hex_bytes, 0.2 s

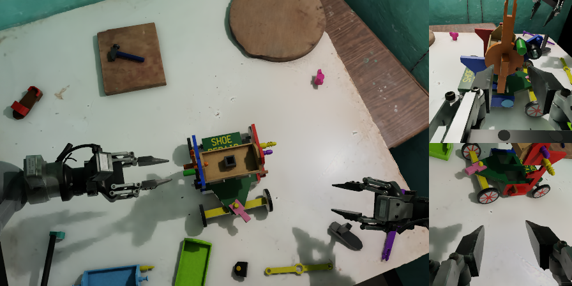R 247 786 161, -71 64 29, 4 -37 93, 48. L -98 750 208, 95 25 18, 20 -6 -98, 38. Camera 922, 0 94 33, 100 0 0

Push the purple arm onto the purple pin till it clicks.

74879476286574367B7717997C981C85A8048A68C4
